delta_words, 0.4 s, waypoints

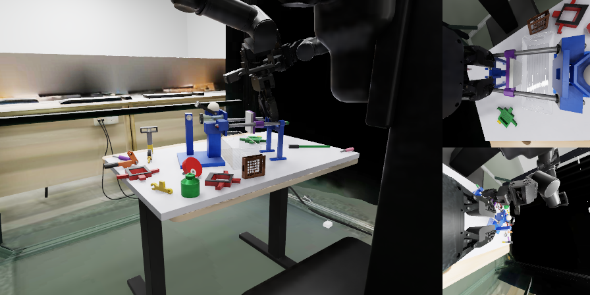R 136 24 1186, -65 32 -68, -68 13 72, 22. L 177 175 1023, 25 97 6, -23 0 97, 32. Camera 313, 0 26 96, 100 0 0

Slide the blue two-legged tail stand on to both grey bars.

R right 0 tipaway 0 open 1 L left 5 tipaway 0 close 32
